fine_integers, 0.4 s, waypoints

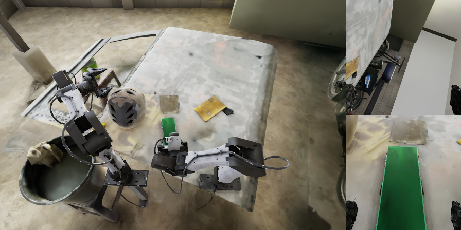R 167 14 96, 87 14 -47, 16 -99 1, 94. L 386 330 295, 71 -69 -15, 30 11 95, 93. Camera -192 -3 935, 52 2 -85, 5 -100 1
16679,1428,9595,-26244,-2194,-15674,9353,38623,32972,29547,14800,8979,3748,9348

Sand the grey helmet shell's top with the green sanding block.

done
